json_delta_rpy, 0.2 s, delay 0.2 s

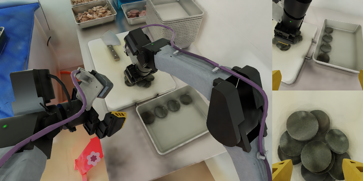R 484 87 77, 48 15 -87, 50 -86 12, 58. L 254 158 218, 57 -67 -48, -75 -66 2, 93. Camera 27 81 593, 58 3 -81, 3 -100 -1

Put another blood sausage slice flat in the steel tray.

{"right": {"position": {"x": -0.5, "y": -0.5, "z": -6.2}, "rotation": {"roll": -0.3, "pitch": 0.8, "yaw": 0.0}}}
